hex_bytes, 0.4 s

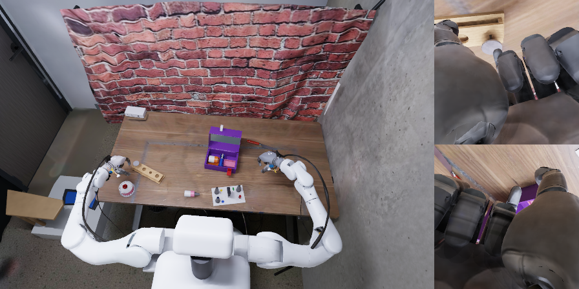R 280 1264 693, 0 100 1, 14 1 -99, 26, tips -60 -146 233, -56 -179 233, -28 -144 134, -8 -148 132, 10 -153 129. L -512 1336 712, 9 100 1, -22 1 97, 55, tips -73 134 220, -73 200 220, -32 146 135, -10 144 129, 6 152 117. Camera 1440, 2 83 56, 100 -2 0

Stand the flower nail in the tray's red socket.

800800800800800800B038008008008008008008008008008008008008008008007099B37B27F88AE7FE64B800800800800800800800800800800800800800800800
